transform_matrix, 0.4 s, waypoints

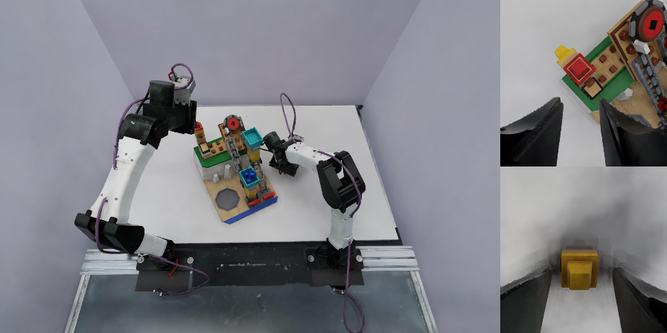R 371 -153 20, 43 -29 -85, -51 -86 4, 55. L 366 198 330, 77 -23 -59, -28 -96 0, 37. Camera -173 14 950, 51 -2 -86, -1 -100 1
right matrix: 0.748 -0.506 0.430 0.371 -0.413 -0.862 -0.294 -0.153 0.519 0.042 -0.854 0.020; gripper: 0.055
left matrix: 0.569 -0.279 0.773 0.366 -0.165 -0.960 -0.225 0.198 0.805 0.000 -0.593 0.330; gripper: 0.037

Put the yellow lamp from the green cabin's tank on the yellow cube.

right matrix: 0.752 -0.516 0.410 0.373 -0.447 -0.856 -0.258 -0.149 0.484 0.010 -0.875 0.024; gripper: 0.056
left matrix: 0.568 -0.279 0.774 0.366 -0.165 -0.960 -0.225 0.198 0.806 0.000 -0.592 0.330; gripper: 0.035
